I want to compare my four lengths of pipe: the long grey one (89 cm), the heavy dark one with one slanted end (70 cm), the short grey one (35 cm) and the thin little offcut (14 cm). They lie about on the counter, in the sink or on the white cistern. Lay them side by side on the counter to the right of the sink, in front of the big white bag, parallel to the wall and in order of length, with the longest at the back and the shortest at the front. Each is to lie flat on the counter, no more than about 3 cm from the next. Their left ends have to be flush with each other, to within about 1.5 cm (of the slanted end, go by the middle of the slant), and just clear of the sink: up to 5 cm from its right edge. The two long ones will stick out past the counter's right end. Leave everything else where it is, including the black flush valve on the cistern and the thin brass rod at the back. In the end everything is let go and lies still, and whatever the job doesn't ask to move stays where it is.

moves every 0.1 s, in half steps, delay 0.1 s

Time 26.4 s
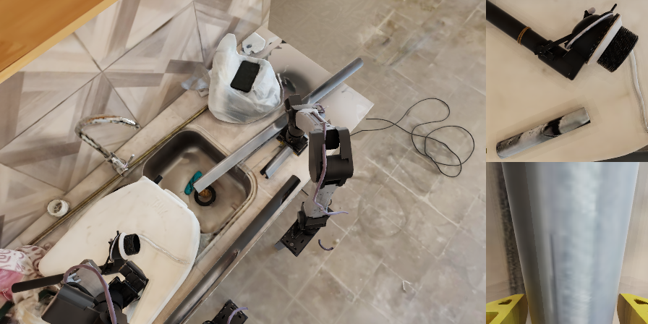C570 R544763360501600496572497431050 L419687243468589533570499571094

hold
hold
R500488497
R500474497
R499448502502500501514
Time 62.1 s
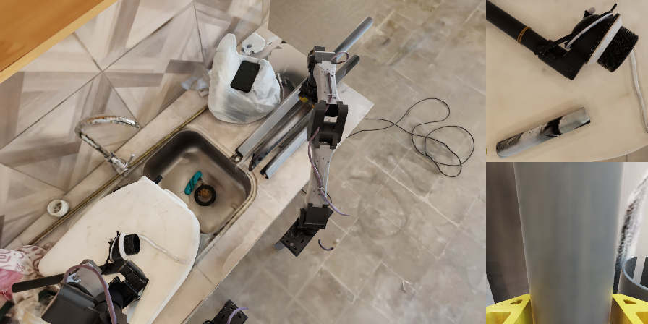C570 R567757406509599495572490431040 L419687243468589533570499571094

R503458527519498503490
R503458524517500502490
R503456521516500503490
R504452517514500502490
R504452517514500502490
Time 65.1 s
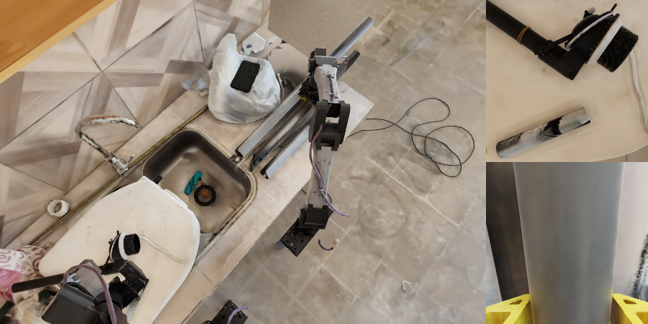C570 R567760409508600504573497431040 L419687243468589533570499571094

R497520492
R496516489
R496512489
R496512489
R496510489
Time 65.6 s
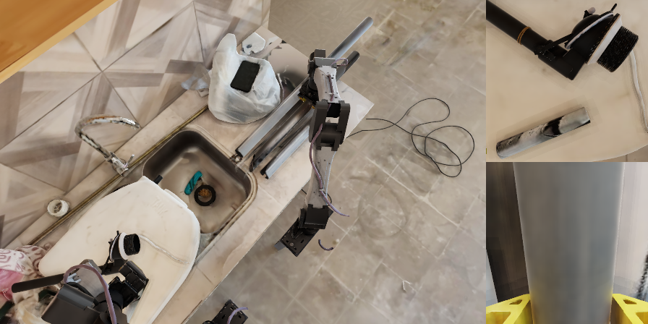C570 R567761409508600505573497431040 L419687243468589533570499571094

R496510489
R496510489
R496510489
R497510492
R498510493
R500508494
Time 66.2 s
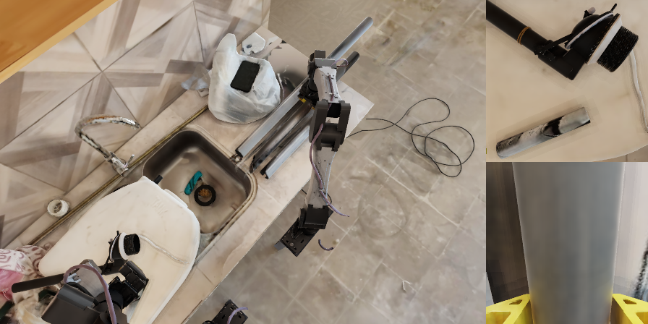C570 R567762408508600504573497431040 L419687243468589533570499571094

R500508497
R500506497
R500506497
R498504499
R497504500497502500490
hold
R500502503
R502502504500502500514
R502502504500502500507
R500502506500502500505
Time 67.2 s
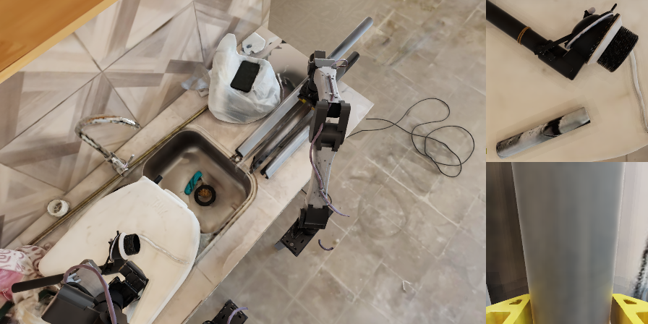C570 R567761408508600504573497431045 L419687243468589533570499571094

R500516503
R499532492493502499500
R499536489492502501500
R500536487490500499500
R499526486490500499500 L500506497498508499500
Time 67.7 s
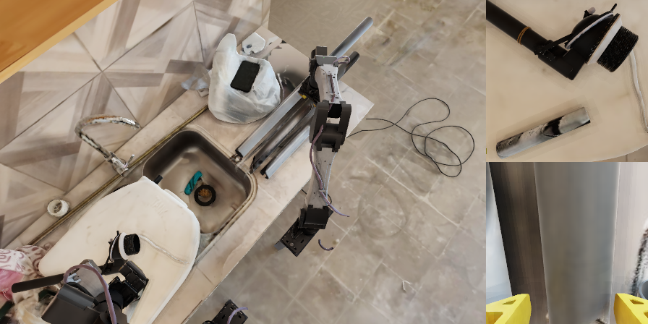C570 R567757410508599508572499430047 L419687243468589533570499571094

R500514487490500499500 L500512494498516499500
R499490492492500501508 L501524490497530497495
R502466501497500500508 L502534486497542495495
R505442507505500497512 L503538487497550495492
R507432504508498494508 L506538490497556495494
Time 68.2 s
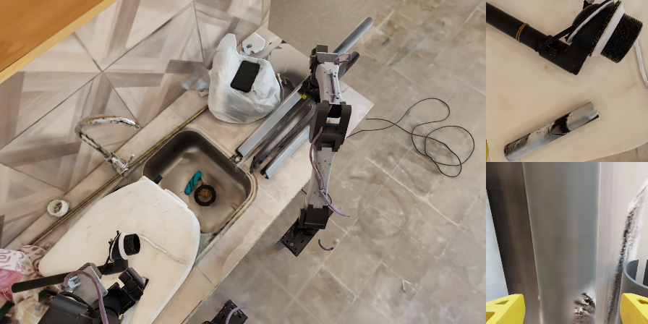C570 R567753407508600503572496430056 L418689240472589535578499563090

R507442501507498495500 L507532498497546495500
R526432494514498493500 L506530500498544496495
R544422483516494490500 L507530498498544496495
R552418471515492489500 L507532492498542496500
R571432463513492490500 L505532494498542496494
